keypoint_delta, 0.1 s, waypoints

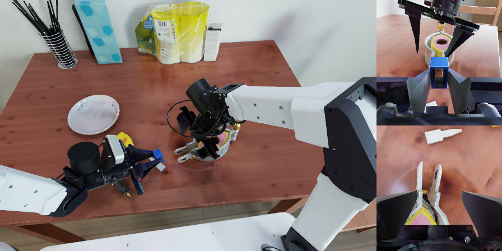R -1 552 343, -38 92 10, -52 -30 80, 65. L -87 524 280, 85 27 46, 48 -1 -88, 22. Camera 623, 0 80 60, 100 0 0

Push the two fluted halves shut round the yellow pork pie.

R500501508501493482514516474 L517541519495498511517498473
